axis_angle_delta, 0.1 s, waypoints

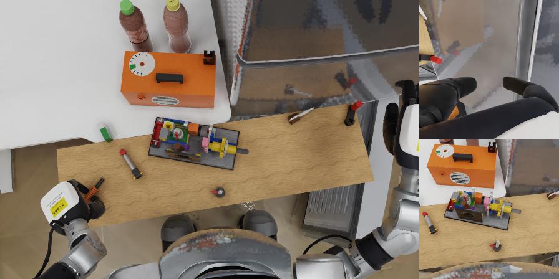R 318 -363 281, 80 -5 -60, 60 1 80, 37, tips -19 96 190, -19 147 197, -18 100 111, -38 101 108, -57 106 101. L 170 341 14, 28 -17 -94, 68 73 7, 16, tips 10 105 187, 12 137 192, 12 102 112, 31 108 109, 49 113 101. Camera 117 22 891, 21 -1 -98, -5 -100 0

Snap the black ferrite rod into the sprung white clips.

right position: 0.0 0.1 -0.1; rotation: 0.29 0.94 0.16 0.6; gripper: 3.9; thumb: 0.0 0.0 0.0; middle: 0.0 0.0 0.0; ring: 0.0 0.0 0.0; little: 0.0 0.0 0.0
left position: 0.6 -0.1 2.8; rotation: 0.19 -0.97 0.17 1.6; gripper: 0.0; thumb: 0.0 0.0 0.0; middle: 0.0 0.0 0.0; ring: 0.0 0.0 0.0
